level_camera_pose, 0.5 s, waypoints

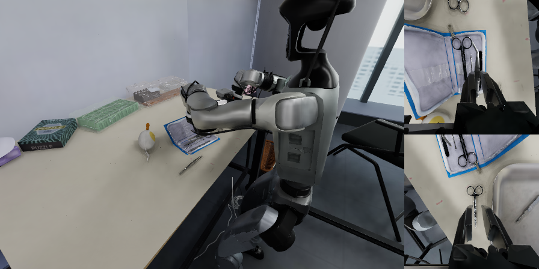R 107 382 770, -37 91 -20, -45 1 89, 16. L -7 387 636, 20 97 16, 65 -1 -76, 10. Camera 442, 0 53 85, 100 0 0
R527596443463591480455501589016 L498597409520597516565499424010

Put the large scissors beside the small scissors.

R524596440464591480452501588017 L498597394519597518571499430000
